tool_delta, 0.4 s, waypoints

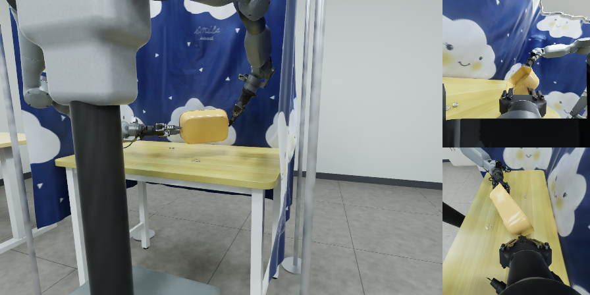R 40 126 1262, -49 87 12, 26 2 96, 0. L -202 144 1246, 100 -2 4, 3 -47 -88, 53. Camera 265, 0 18 98, 100 1 0

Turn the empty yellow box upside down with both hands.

R511488513504503498500 L508505502503509465499
